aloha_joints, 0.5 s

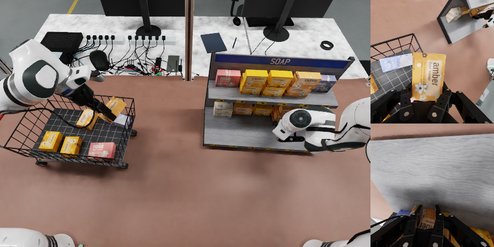R joints 12 22 -12 -128 -82 168 -98, 604 -504 64, 46 -25 -85, 7 97 -25, 35. L joints 0 -12 -12 -129 -32 116 33, 463 321 319, -5 -45 -89, -52 -76 40, 63. Camera -6 10 1011, 54 1 -84, 2 -100 0
[-0.006, -0.216, -0.216, -2.244, -0.556, 2.022, 0.581, 0.71, 0.212, 0.382, -0.202, -2.241, -1.433, 2.935, -1.712, 0.39]

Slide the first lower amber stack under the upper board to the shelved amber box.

[-0.016, -0.216, -0.227, -2.249, -0.573, 2.036, 0.548, 0.26, 0.230, 0.354, -0.219, -2.270, -1.477, 2.933, -1.664, 0.76]
